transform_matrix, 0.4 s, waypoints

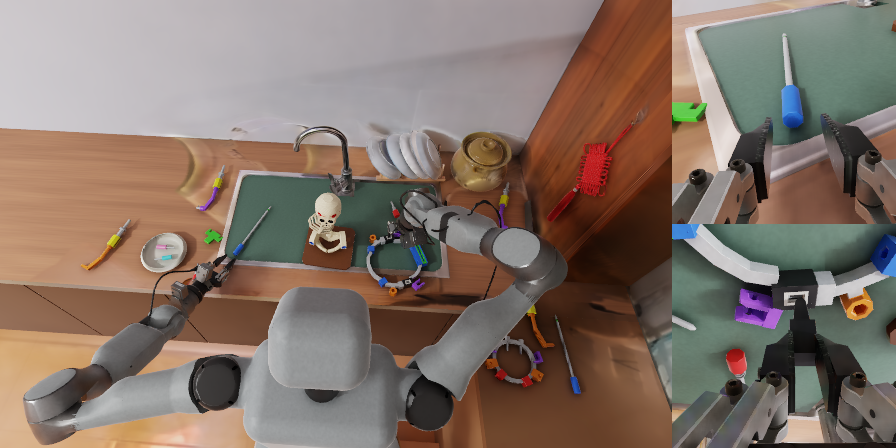R 577 -181 75, 37 21 -90, -34 94 8, 16. L 456 369 25, 87 -38 -30, -40 -92 0, 31. Camera -163 -35 1227, 55 3 -84, 6 -100 0
right matrix: -0.866 -0.335 0.372 0.577 -0.273 0.939 0.211 -0.181 -0.420 0.081 -0.904 0.075; gripper: 0.016
left matrix: 0.278 -0.397 0.875 0.456 -0.124 -0.918 -0.377 0.369 0.952 -0.003 -0.305 0.025; gripper: 0.031

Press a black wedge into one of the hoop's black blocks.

right matrix: -0.865 -0.336 0.373 0.577 -0.277 0.939 0.203 -0.184 -0.418 0.073 -0.905 0.064; gripper: 0.001
left matrix: 0.278 -0.397 0.875 0.456 -0.124 -0.918 -0.377 0.369 0.952 -0.004 -0.305 0.025; gripper: 0.032
